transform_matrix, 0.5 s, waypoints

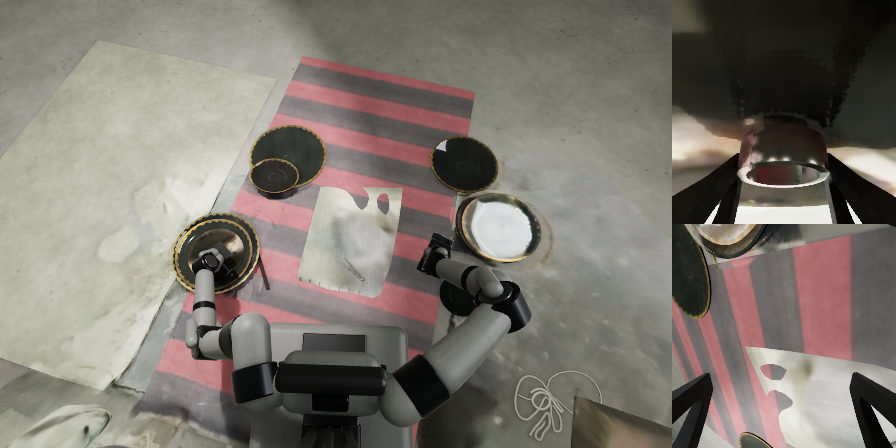R 426 -329 243, 56 -26 -79, -71 34 -62, 87. L 457 474 44, 32 34 -88, -71 70 0, 50. Camera -25 -8 1389, 43 1 -90, 3 -100 0
right matrix: -0.434 -0.709 0.556 0.426 -0.901 0.344 -0.264 -0.329 -0.004 -0.616 -0.788 0.243; gripper: 0.087
left matrix: -0.620 -0.715 0.324 0.457 -0.631 0.700 0.335 0.474 -0.466 0.003 -0.885 0.044; gripper: 0.050

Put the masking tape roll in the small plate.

right matrix: -0.434 -0.709 0.557 0.426 -0.901 0.343 -0.265 -0.329 -0.003 -0.617 -0.787 0.243; gripper: 0.088
left gripper: 0.070
